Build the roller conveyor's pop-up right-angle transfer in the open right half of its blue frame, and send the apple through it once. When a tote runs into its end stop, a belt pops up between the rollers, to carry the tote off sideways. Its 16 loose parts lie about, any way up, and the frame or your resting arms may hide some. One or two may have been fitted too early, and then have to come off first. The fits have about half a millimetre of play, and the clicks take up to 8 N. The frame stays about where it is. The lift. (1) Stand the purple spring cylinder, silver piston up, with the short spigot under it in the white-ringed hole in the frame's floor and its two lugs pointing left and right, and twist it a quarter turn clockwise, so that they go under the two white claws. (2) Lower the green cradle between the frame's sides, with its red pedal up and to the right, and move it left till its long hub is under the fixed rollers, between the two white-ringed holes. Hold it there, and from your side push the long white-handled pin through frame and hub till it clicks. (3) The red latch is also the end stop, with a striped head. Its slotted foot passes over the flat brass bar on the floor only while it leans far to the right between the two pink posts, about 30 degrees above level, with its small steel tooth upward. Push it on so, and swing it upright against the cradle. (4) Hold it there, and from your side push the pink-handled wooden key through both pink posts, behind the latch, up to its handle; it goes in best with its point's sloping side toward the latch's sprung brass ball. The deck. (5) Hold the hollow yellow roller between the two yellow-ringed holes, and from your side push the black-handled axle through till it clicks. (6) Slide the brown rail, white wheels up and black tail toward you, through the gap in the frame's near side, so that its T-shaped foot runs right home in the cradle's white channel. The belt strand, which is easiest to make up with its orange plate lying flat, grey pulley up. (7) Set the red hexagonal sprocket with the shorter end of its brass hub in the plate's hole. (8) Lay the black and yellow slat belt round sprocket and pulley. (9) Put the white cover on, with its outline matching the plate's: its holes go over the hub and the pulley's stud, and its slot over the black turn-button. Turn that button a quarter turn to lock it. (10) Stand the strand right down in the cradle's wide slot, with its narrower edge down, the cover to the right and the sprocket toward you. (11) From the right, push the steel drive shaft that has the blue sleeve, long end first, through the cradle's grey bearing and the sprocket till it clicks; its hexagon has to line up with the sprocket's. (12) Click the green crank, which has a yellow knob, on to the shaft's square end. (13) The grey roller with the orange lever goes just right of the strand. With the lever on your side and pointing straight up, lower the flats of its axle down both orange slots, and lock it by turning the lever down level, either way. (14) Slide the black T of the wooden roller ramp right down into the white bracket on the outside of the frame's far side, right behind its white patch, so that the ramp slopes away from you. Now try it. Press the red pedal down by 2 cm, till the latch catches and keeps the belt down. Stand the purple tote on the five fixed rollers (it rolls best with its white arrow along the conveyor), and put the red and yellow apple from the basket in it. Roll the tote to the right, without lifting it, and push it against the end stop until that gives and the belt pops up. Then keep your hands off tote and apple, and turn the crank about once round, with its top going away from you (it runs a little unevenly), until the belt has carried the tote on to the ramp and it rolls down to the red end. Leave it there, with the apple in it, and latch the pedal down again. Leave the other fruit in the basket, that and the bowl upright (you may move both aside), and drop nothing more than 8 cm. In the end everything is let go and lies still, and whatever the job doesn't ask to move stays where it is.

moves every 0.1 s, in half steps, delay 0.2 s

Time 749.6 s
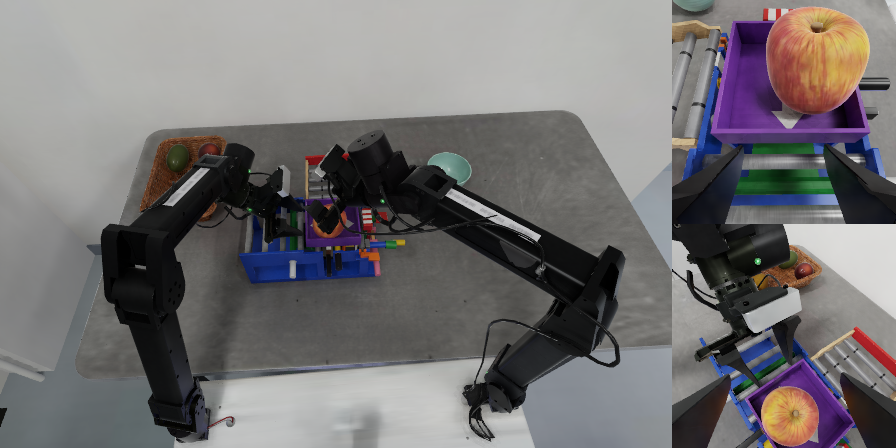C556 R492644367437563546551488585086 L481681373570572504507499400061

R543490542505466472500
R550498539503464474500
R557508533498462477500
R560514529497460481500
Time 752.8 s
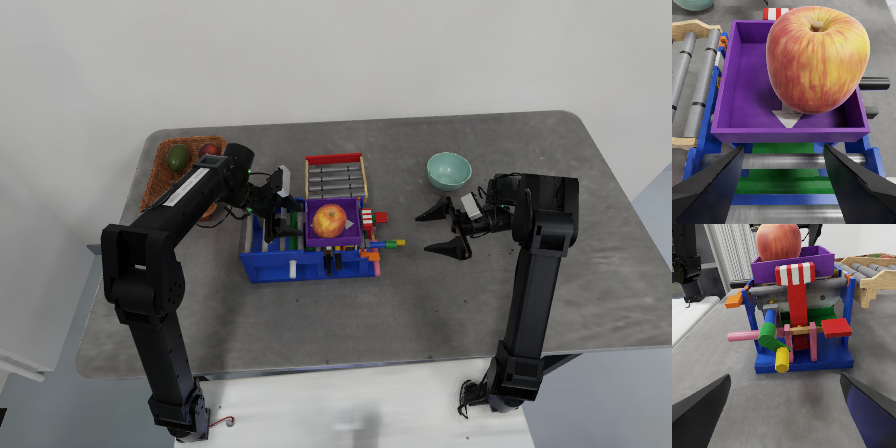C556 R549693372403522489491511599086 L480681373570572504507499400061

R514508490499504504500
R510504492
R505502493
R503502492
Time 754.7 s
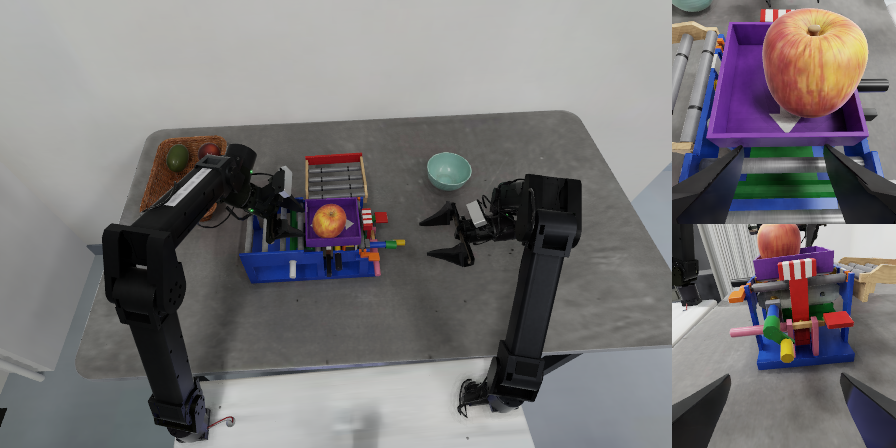C556 R551695370402519492494510599086 L481681372570572503506499400061

L516492501503502496500
L518492501
L516492501
L516492501
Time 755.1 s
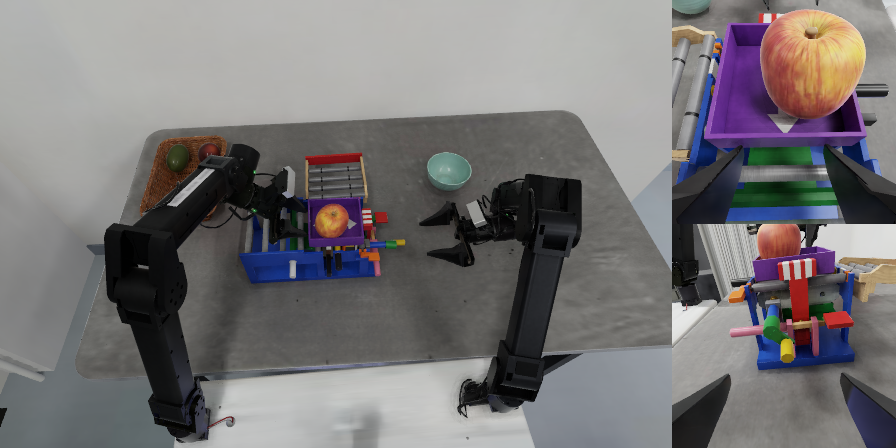C556 R551695370402519492494510599086 L483681372570571503505499400061

L520490502501502494500
L518490501
L522490500501502494500
L529488499501502492500
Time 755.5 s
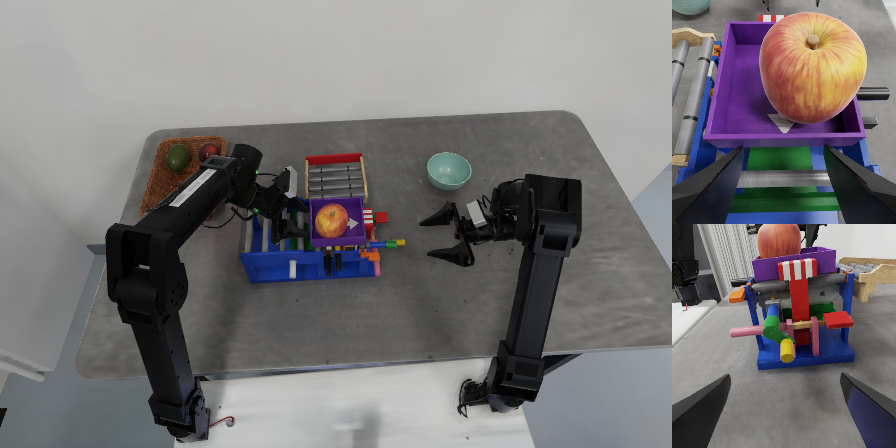C556 R551695370402519492494510599086 L484681372570572503506499400061

L526488501501502492500
L524488500501504492500
L525488498501504492500
L521488498501504494500
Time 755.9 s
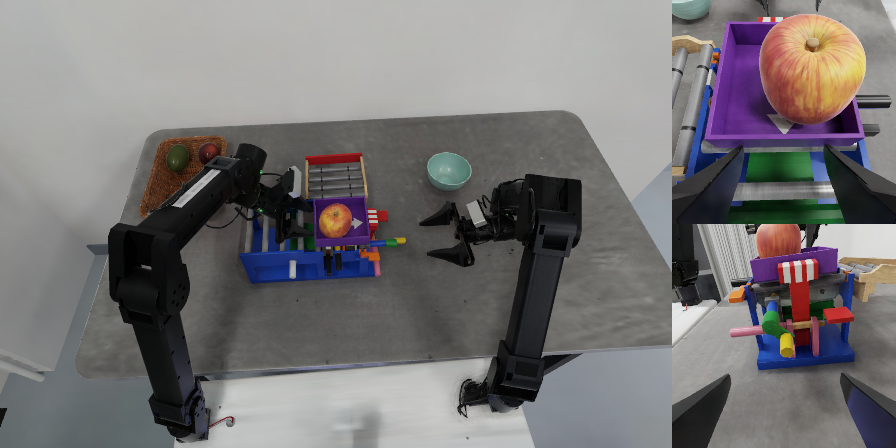C556 R551695370402519492494510599086 L486681372570571503505499400061

L518488499501502494500
L518488499501504494500
L518488499501504494500
L518488499501504492500
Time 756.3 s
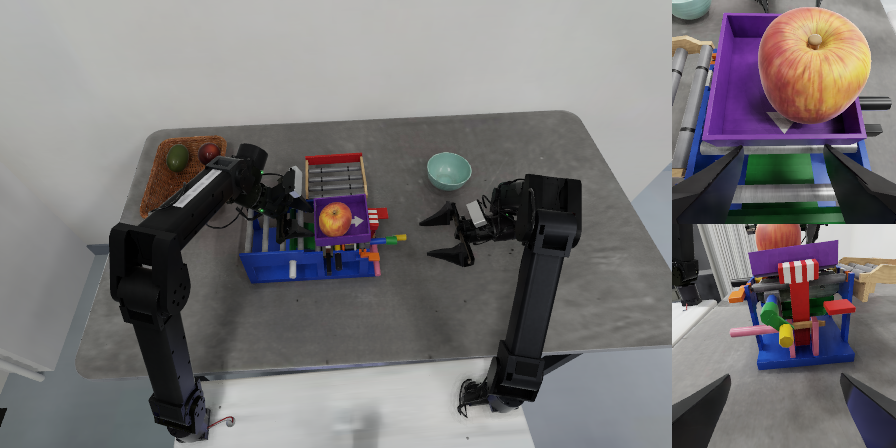C556 R551695370402519492494510599086 L487681372570571503506499400061

L518488499503504492500
L518488499503504492500
L516488499503504492500
L516488499501504492500
R500480500501500492460 L509482497501504492500
R500464500501498486460 L502476498503504492500
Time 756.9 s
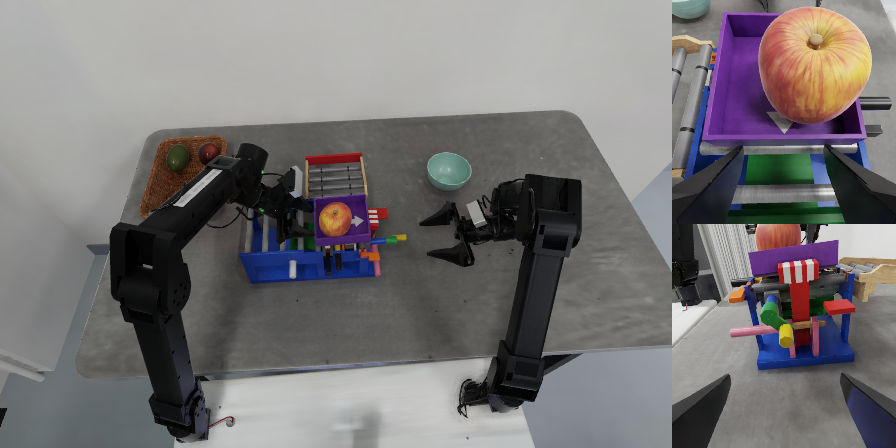C556 R551695370402519492494510599086 L487681372570571503506498400061

R501458504501500484468 L496474497501504492500
R500476502499500492487 L498476498501502492500
R499492504 L492476497
L484480497
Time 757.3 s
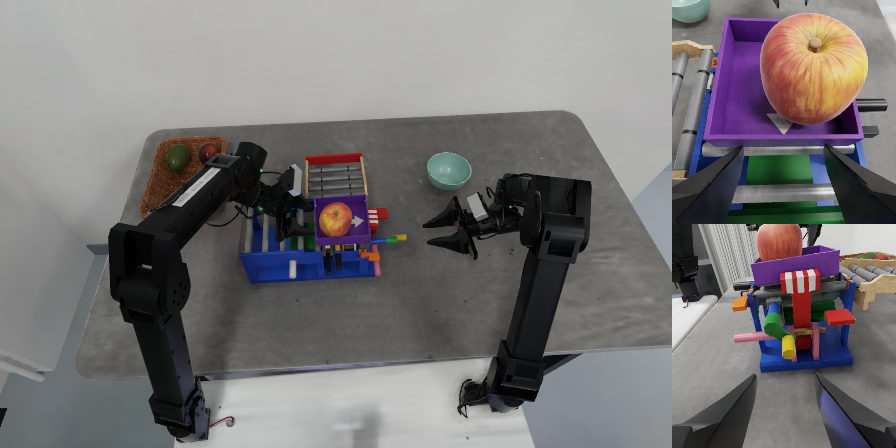C556 R551689370404526491494510599043 L487679372571570502505499400061

L480480498
L484488499
L484492499
L482492499
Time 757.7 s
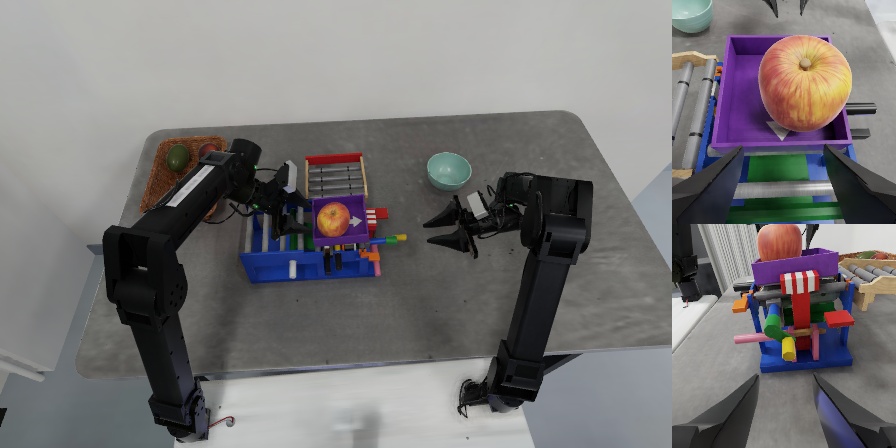C556 R551689370404526491494510599041 L486676371573568502504499400061

L478488500
L478488500
L480490500
L486496499
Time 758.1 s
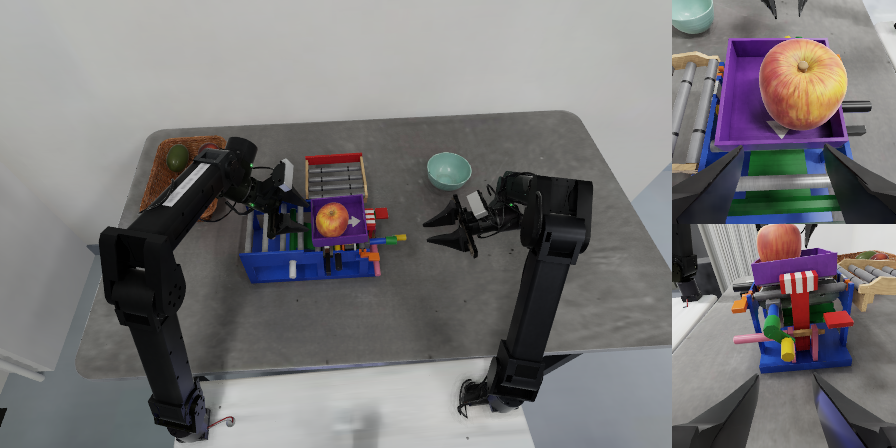C556 R551689370404526491494510599041 L484674371573568502504499400061

L490498500
L490498500
L490498500
L490498500
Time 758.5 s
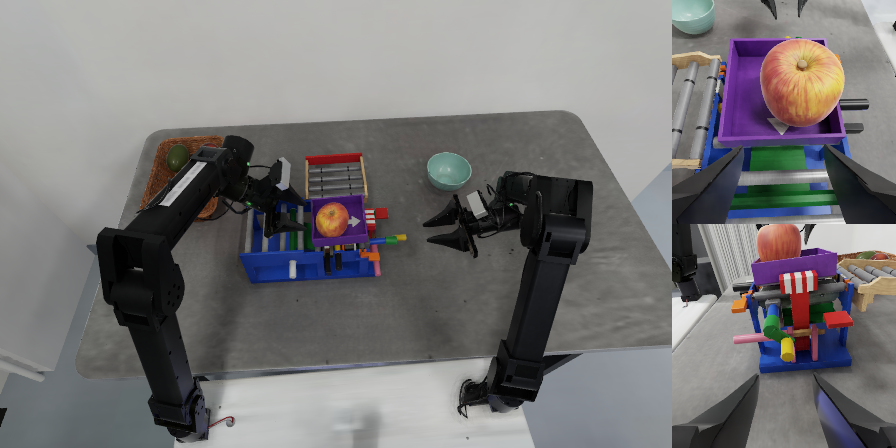C556 R551689371404526492494510599041 L483673371573568502504499400061

L494500501
L496500501
hold
hold
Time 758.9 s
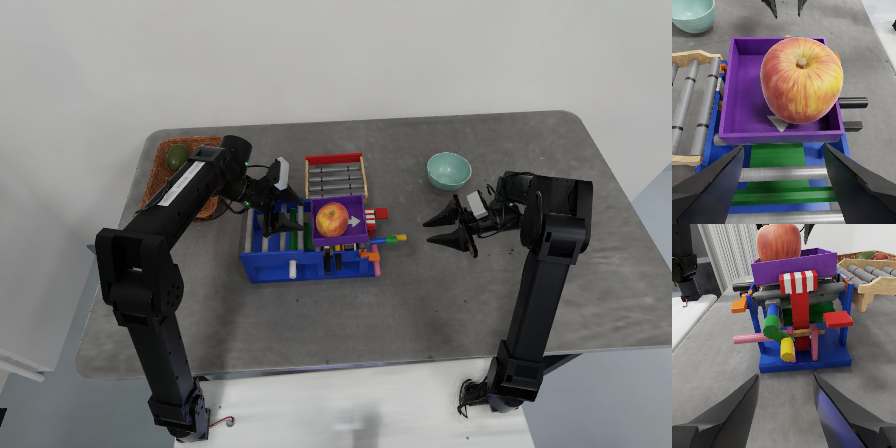C556 R551689371404526492494510599041 L482673371573568502504499400061

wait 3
R484502499508500499500
R468506498514500501500
R457506500520500502500
R461506503520502504500
R475502504514502502500
R481502503506502503500
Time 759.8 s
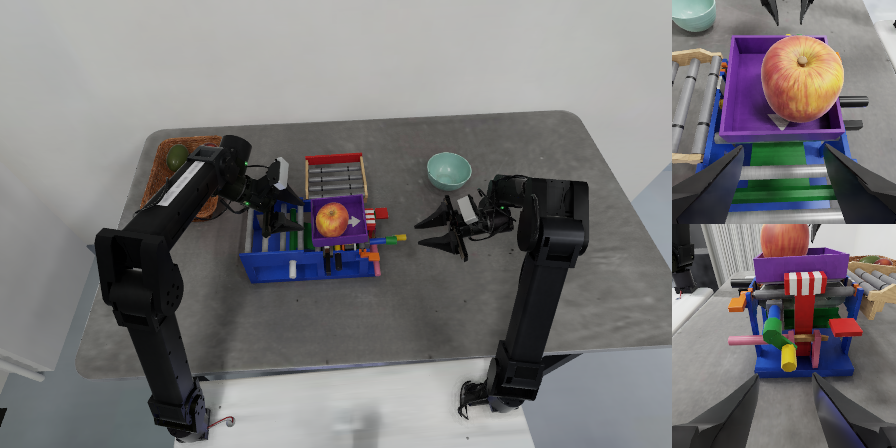C556 R545690370404528493493501600041 L482673371573569502504499400061

R482502501
R480502500
R482500501
R486500501
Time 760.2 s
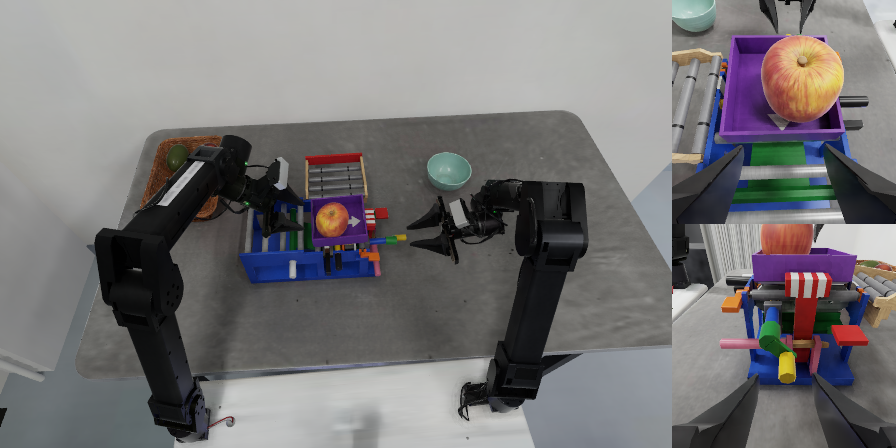C556 R541692370404527494493497600041 L482673371573569502504499400061

R486500501
R484500499
R484500499
R490498500
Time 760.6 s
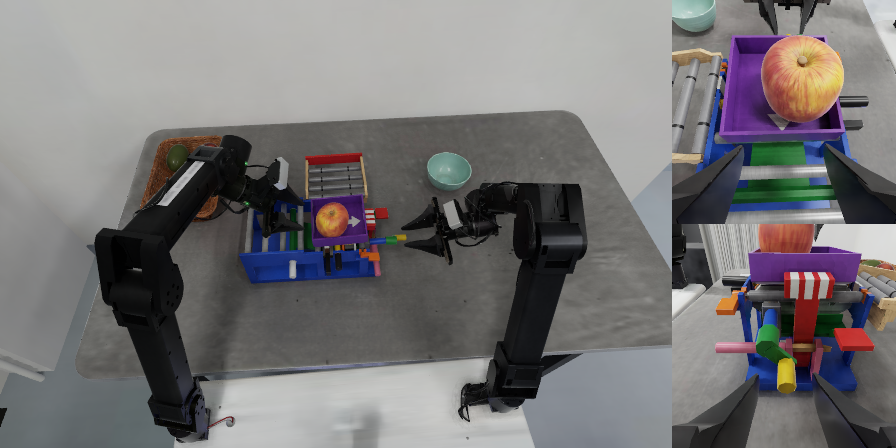C556 R538692370404528494493498600041 L482673371573569502504499400061

R496496501
R500496502
hold
hold
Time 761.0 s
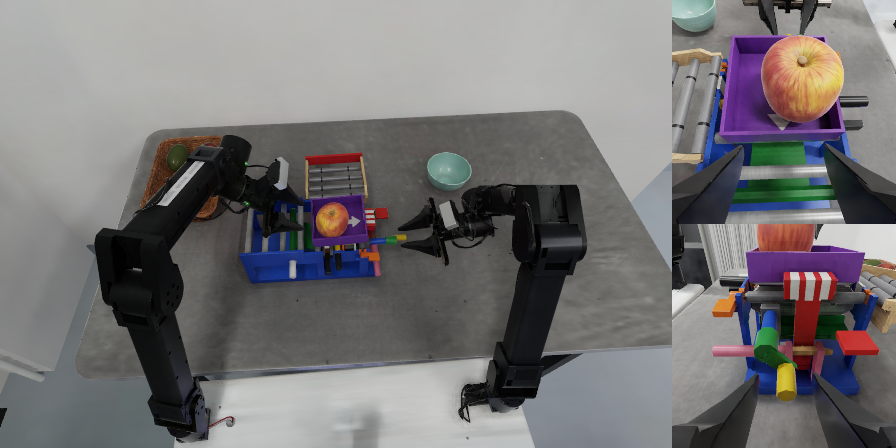C556 R537693370404528494493498600041 L482673371573569502504499400061

hold
hold
R500498500500502500460
R500500498500502500460
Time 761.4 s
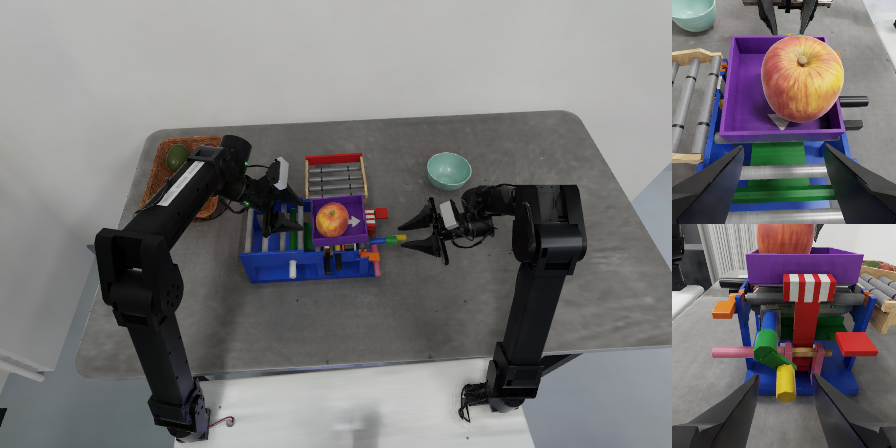C556 R537692370404527494494498600041 L482673371573569502504499400061

R500500500500500500474
R500500500500500500487
R500500500500500500487
R500500500500500500488
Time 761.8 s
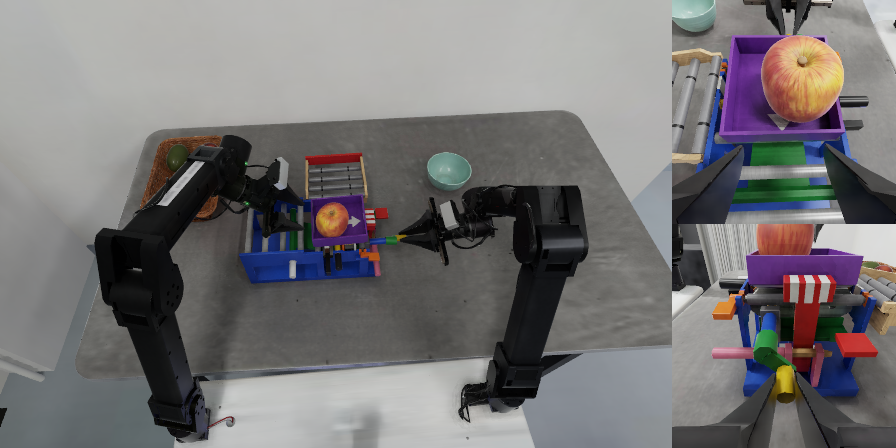C556 R537692370404527495494497600014 L482673371573569502504499400061

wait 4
R501504496
R502508490
R501510486
R501510484
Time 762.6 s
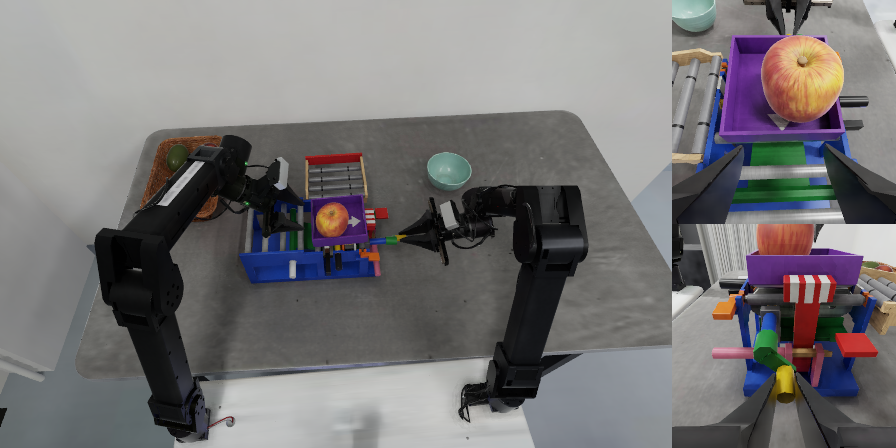C556 R537692370404527495494497600014 L482673371573569502504499400061

R500506488
R501504486
R501504482
R501504486
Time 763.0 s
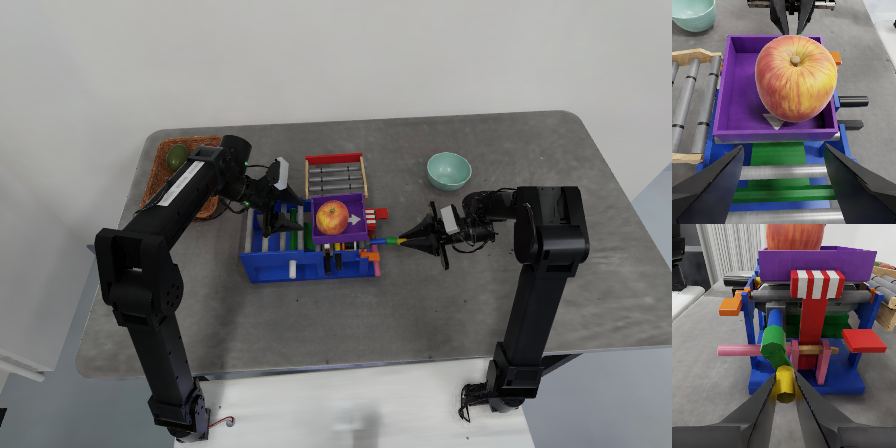C556 R537693368404526496495497600014 L482673371573569502504499400061

R501502486
R501500484
R501500486
R501498486
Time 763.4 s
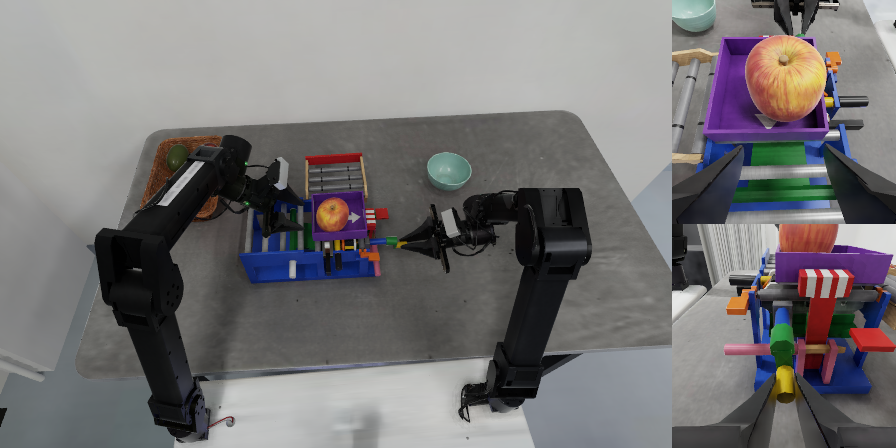C556 R537694366404526496495497600014 L482673371573569502504499400061

R501496482
R501498486
R501494486
R501492486
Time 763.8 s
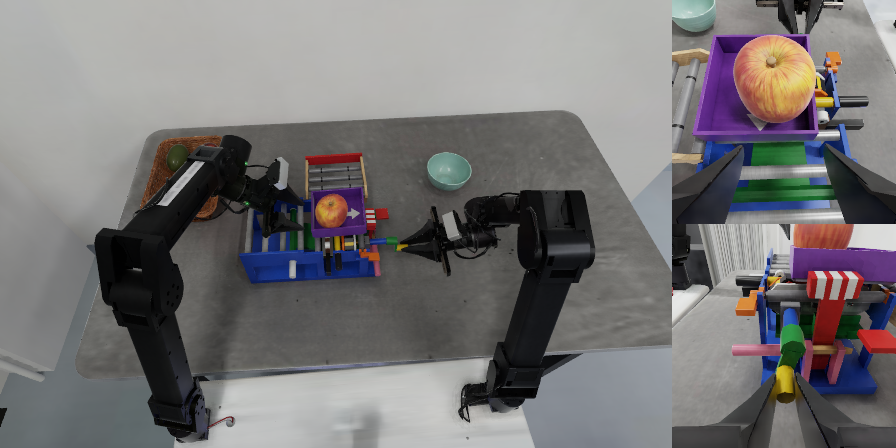C556 R537693364404527495494497600014 L482673371573569502504499400061

R500494488
R500492488
R500488488
R500490490
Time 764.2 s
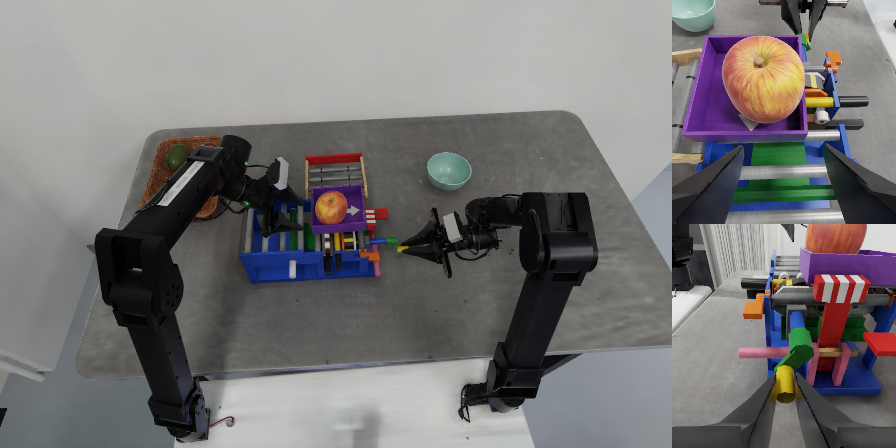C556 R537692362404527495494497600014 L482673371573569502504499400061

R499490492
R499488492
R499490492
R499486494
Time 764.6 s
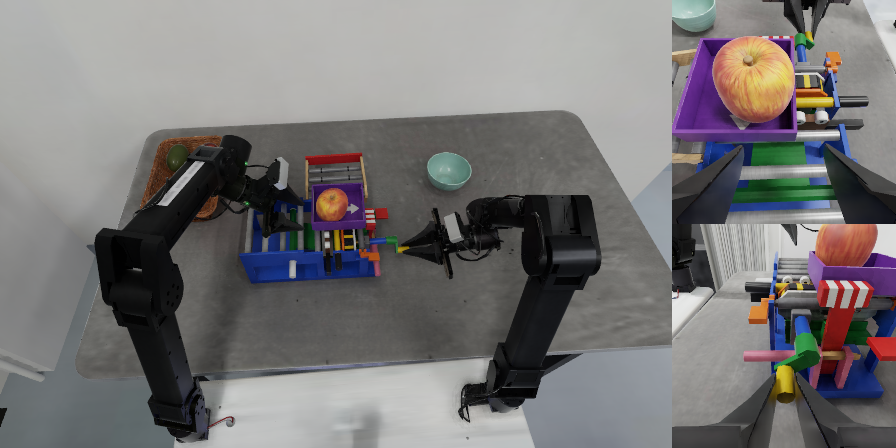C556 R537691361404527495494497600014 L482673371573569502504499400061

R499482494
R499486496
R500486498
R500482500
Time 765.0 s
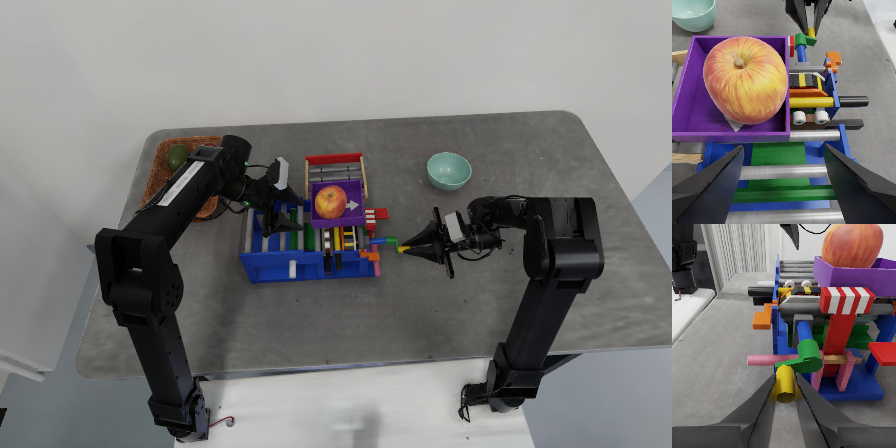C556 R537689360404527495494498600014 L482673371573569502504499400061

R500484500
R500484502
R499482504
R499484504
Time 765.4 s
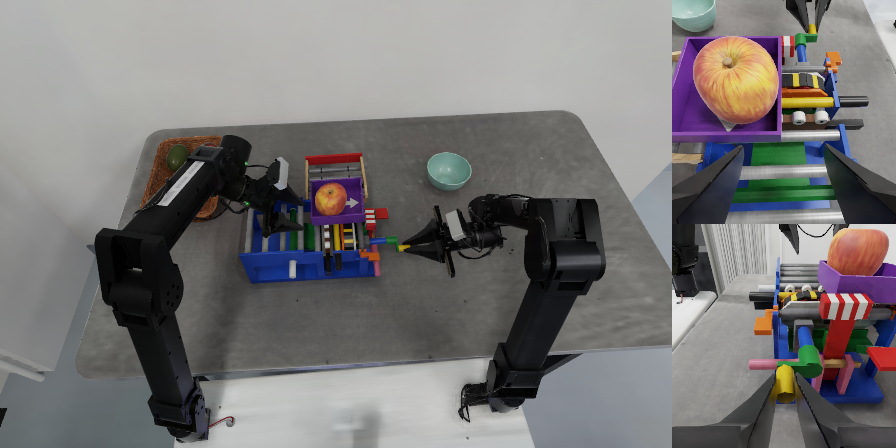C556 R537687360404527495494498600014 L482673371573569502504499400061

R499484506
R498484510
R499486508
R498486510
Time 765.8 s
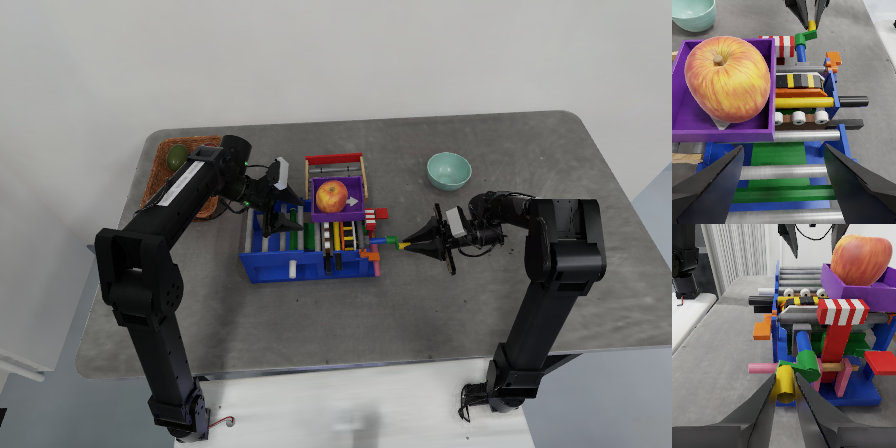C556 R537685361404527495494499600014 L482673371573569502504499400061

R499484514
R498486512
R498488514
R499488518
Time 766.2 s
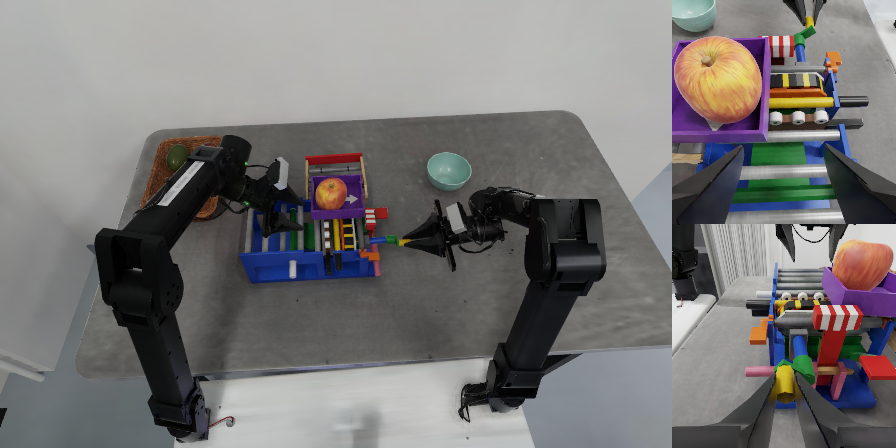C556 R537684362404528495494499600014 L482673371573569502504499400061

R499490516
R499492516
R498494520
R499494518
